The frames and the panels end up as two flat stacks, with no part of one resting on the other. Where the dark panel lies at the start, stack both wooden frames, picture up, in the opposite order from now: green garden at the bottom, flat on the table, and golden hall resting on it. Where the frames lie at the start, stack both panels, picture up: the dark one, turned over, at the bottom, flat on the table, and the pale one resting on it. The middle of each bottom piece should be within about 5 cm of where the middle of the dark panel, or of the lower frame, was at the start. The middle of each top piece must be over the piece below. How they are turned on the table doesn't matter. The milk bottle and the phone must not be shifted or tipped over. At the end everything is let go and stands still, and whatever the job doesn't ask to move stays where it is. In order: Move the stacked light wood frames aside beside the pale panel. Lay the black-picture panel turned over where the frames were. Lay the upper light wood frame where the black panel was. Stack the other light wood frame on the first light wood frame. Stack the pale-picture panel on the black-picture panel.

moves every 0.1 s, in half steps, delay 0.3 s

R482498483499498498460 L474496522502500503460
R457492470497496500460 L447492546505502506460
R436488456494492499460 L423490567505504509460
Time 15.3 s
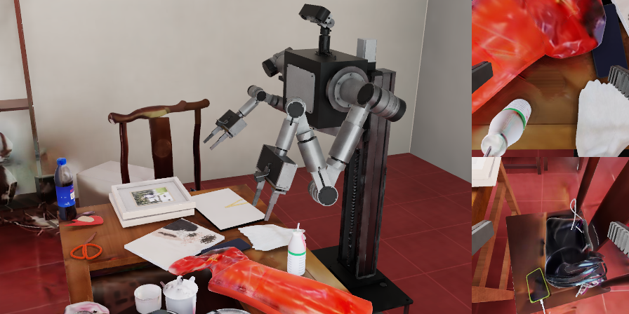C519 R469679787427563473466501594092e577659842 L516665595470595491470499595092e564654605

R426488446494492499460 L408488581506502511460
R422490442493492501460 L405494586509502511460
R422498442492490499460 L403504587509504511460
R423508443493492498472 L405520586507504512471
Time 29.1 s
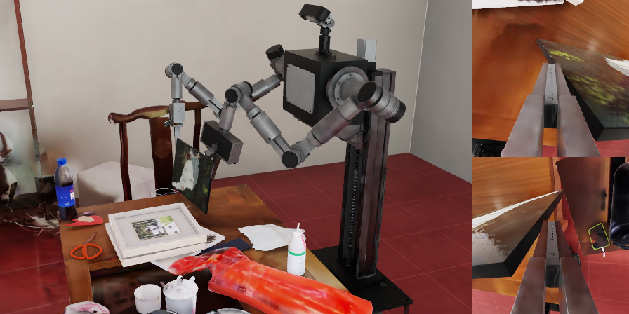C519 R436666746492594467475530592000e488644786 L473668676469594513439470574000e545642648

R408502485481498537500 L399498500482502539500
R403510466483500533500 L397504481484502535500
R406514454485500529500 L398506470486500531500
R411516447485500527500 L401508463488500530500
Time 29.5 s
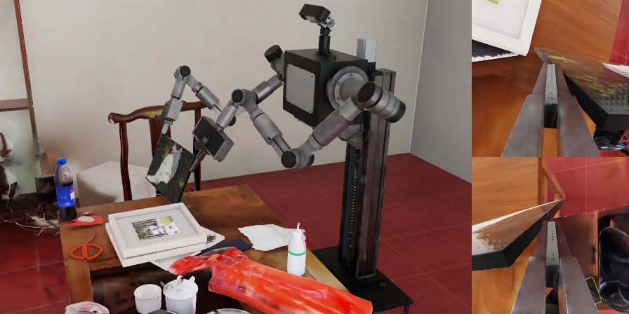C519 R416665750463581455465533588000e493651794 L453667680441581499451465580000e544643645

R413514443485498527500 L402510462489502529500e503504490
R412514444487498525500 L403510463488502527500e502502499
R427510455489500521500 L422506474490502523500
R445508462491500517500 L438502482493502521500
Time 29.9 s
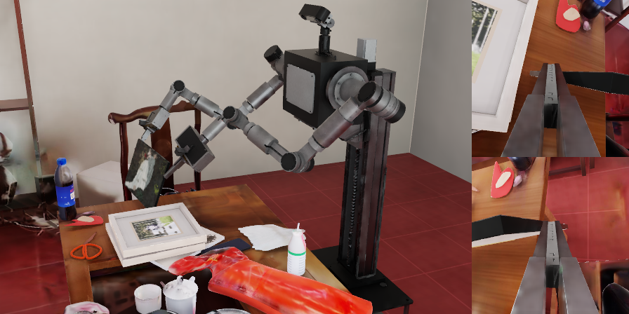C519 R392669739444564447457533584000e496653792 L429670669424564489459465584000e544643640

R476504476493498508500 L465498494499502511500
R499500488 L491494505
R504500492 L497494510
R505500494 L497496510
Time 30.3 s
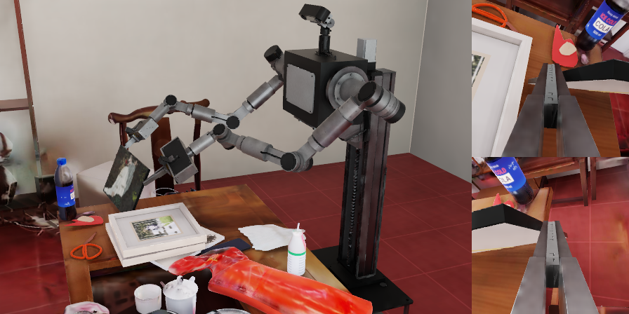C519 R382671734438555444454532583000e496653791 L419672664418555486463466586000e543642640

R505500494 L497494510
R507500492 L499494511
R507500492 L497496510
R504502492 L497496510
R505502491 L497494510
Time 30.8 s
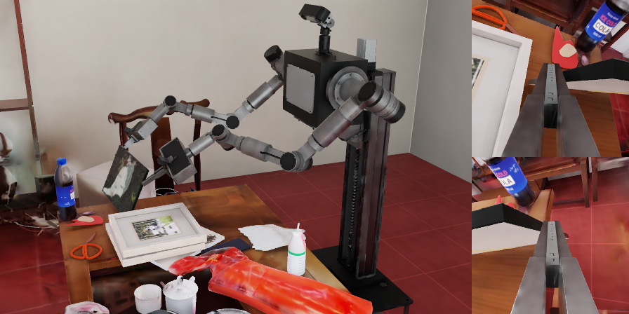C519 R382670734438554444454533583000e495653791 L419672664418555487463466586000e543642640

R507500492 L497494510
R505500494 L497494510
R507500492 L499494508
R507502492 L499496508
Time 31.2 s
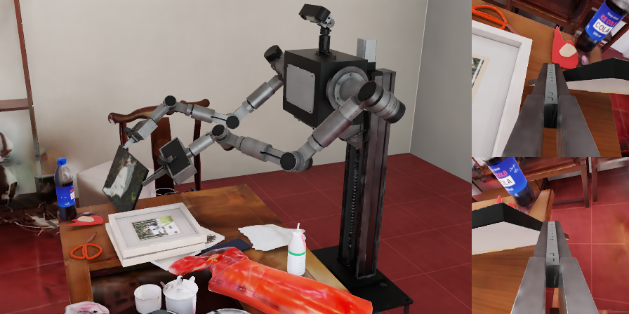C519 R382670734438554444454533583000e495653791 L418672664418555487463466586000e543642640

R504502492 L497496510
R504500492 L497494510
R507500492 L497494510
R507500492 L497496510
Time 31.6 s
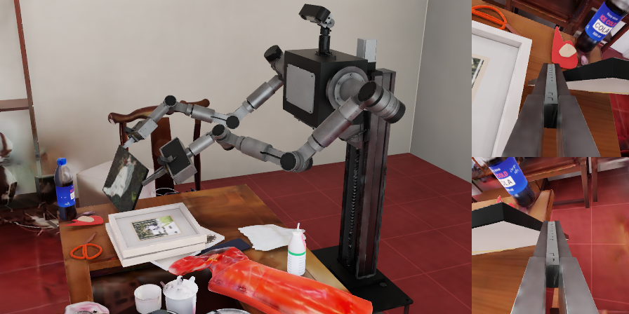C519 R382671734438555444454533583000e495653791 L419672664418555487463466586000e543642640

R505500494 L497496510
R505502494 L497494510
R507502492 L499494508
R520516497498498504500 L512510516501502504500
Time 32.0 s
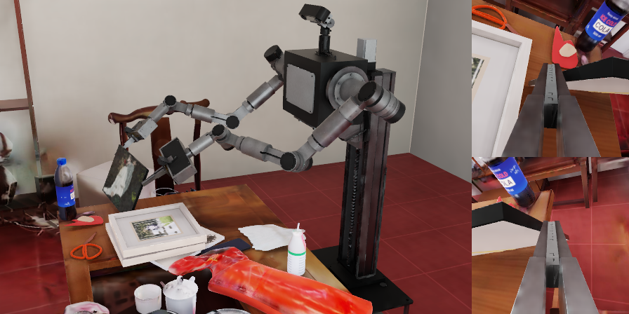C519 R382670734438554444454533583000e497654791 L419672664418555487463466586000e544643640

R534532504495498509500 L524526524499502508500
R552540515494498505500 L543534533
R564536521497498502500 L555530538
R571542526504498492500 L562538541503502498500e555548538
R575550528508498478500 L566544543505500491500e558544552
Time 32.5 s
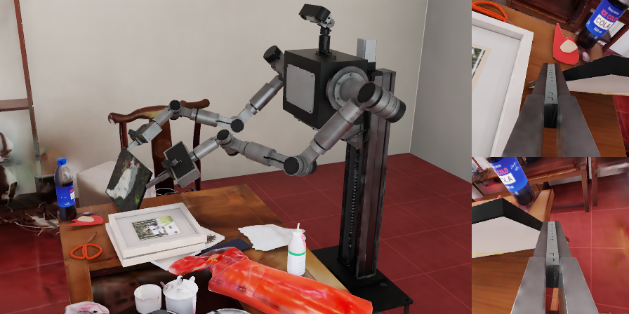C519 R389675738434549443452532582000e504660794 L426677668416552486464466587000e550649642

R567552524514498469500 L561548544508496484500
R557552522519500465500 L552548538508496481500
R544554514520498464500 L537550532508498481500
R531556507519498463500 L525554526508498481500
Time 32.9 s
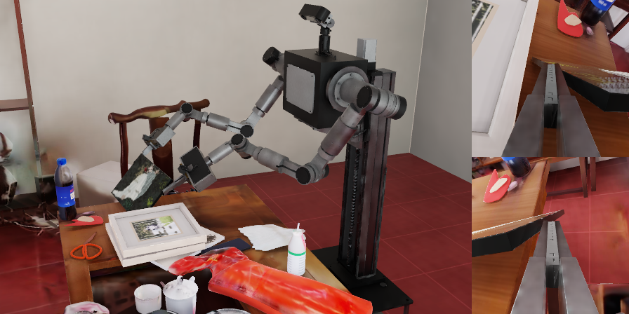C519 R402685744443562446457533584000e509663797 L438686674420558485460467586000e557655647

R522556503517500467500 L515554519509496483500e500492526
R518556501515498471500 L509554515509496485500e496490521
R513548500512498476500 L509548515506498488500
R509542498510500480500 L505540514505500491500
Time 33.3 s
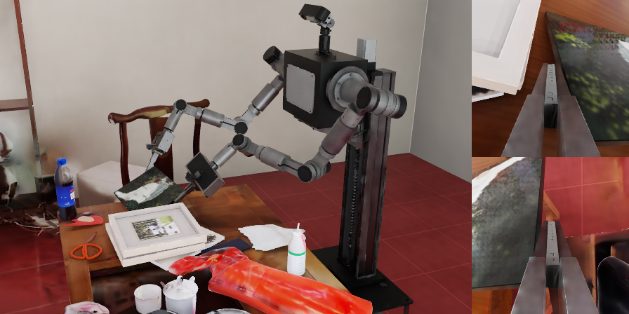C519 R409699748464584459466529590000e502658796 L445700678431571486452470582000e559655653

R504526499504500489500 L501526507
R500512500 L498516501
R496506511 L503512490
R490502523 L508512481
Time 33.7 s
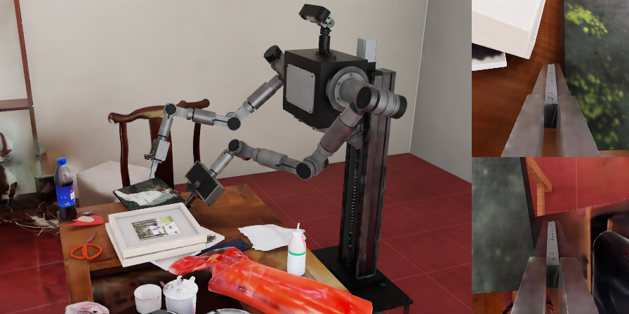C519 R410707749474590464469527591000e496655795 L446708679436575487449470581000e559654654

R491500515 L506506488
R497498502 L503502498
hold
hold
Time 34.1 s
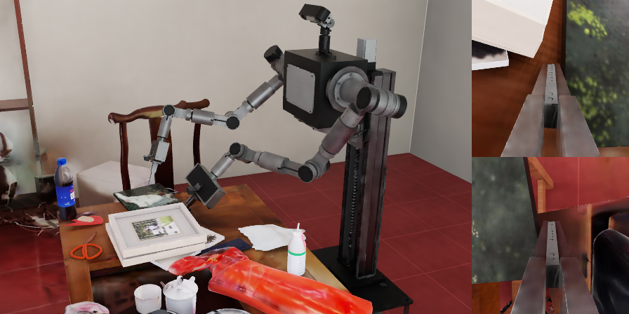C519 R409708751475590463469529591000e495654796 L447708677435575489450468581000e560656652

hold
R500470500 L500470500
R500440500 L500440500
R500416497 L499416496
R501400494 L499400493
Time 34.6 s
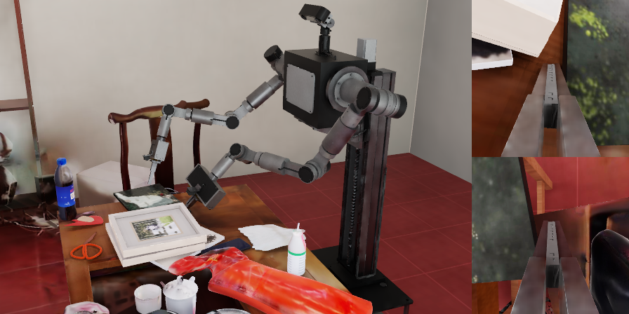C519 R410705751475590463469529591000e494653796 L447706678435575489450468581000e559655652

R502422450496498508500 L497424454502506496500
R506452407494494515500 L496454412504514495500
R513476386493492518500 L497474388505514494500e491508406
R514486378493492518500 L498490383505516494500e491504401
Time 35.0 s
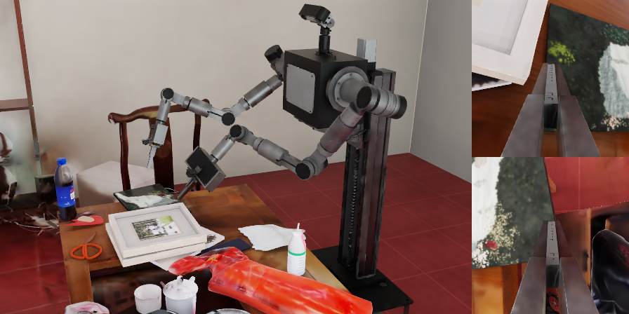C519 R410685743472588461467529590000e492650790 L447687671435576493454468583000e556654647

R516492374493490518500 L495492380505516494500
R515490375492490519500 L497490381505516494500
R514490378492492519500 L497488381505516494500
R514490378492492519500 L497490381505516494500
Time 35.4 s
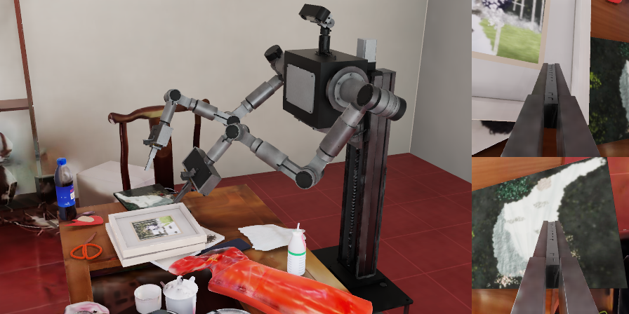C519 R412682720464582455458529586000e497651781 L446685649439579503461467586000e555654631

R516492377493492518500 L497490381506516495500
R514494378493492518500 L498492380506516495500
R512498385493492518500 L497496388505514494500
R514502391493492518500 L496500394505512494500
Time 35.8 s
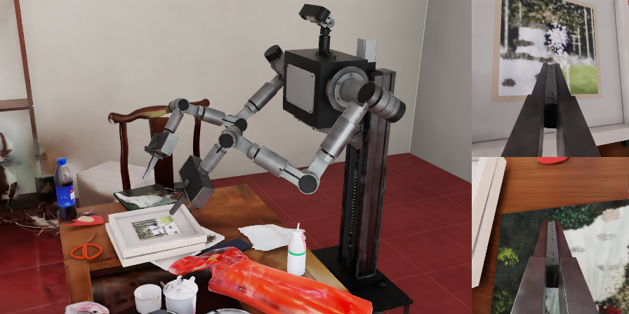C519 R416681690455573448448527581000e504650770 L446683621445582515473465590000e553647611

R511506413495494514500 L496502417505510496500
R507506434497496510500 L495502435503508498500
R503502465496498505500 L497500467
R502500493 L498496491
